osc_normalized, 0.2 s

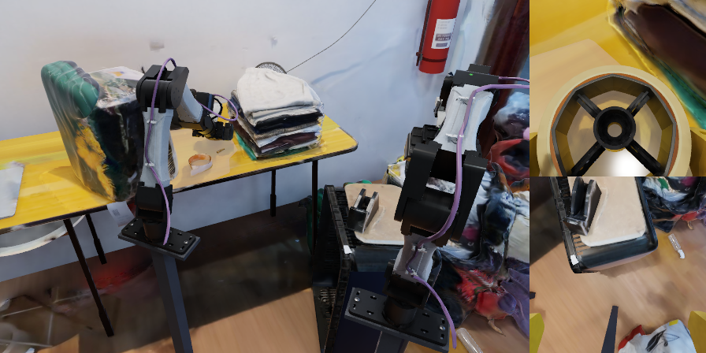R 257 -315 254, 46 10 -88, 17 -98 -2, 93. L 506 418 46, 78 19 -60, 23 -97 -1, 89. Camera -568 -247 721, 75 33 -57, 40 -92 0

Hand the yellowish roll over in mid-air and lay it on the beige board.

[-0.020, 0.145, -0.104, 0.020, -0.085, 0.175, -1.00, -0.147, -0.111, 0.007, -0.006, 0.004, -0.155, -0.04]
